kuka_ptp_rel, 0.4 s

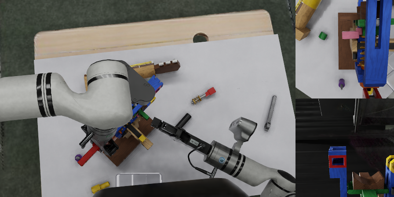R joints -10 124 -106 -36 134 79 -65, 237 -20 216, 56 83 1, 1 1 -100, 39. L joints -76 -93 142 95 94 95 141, 202 120 260, -15 20 -97, -77 -64 -1, 22. Camera 147 14 1018, 19 -2 -98, -11 -99 0

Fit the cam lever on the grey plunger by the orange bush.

R: PTP_REL {A1 2.93, A2 0.08, A3 -4.02, A4 0.66, A5 4.73, A6 -2.91, A7 -0.81}
R: GRIP(37.8)
L: GRIP(0.0)
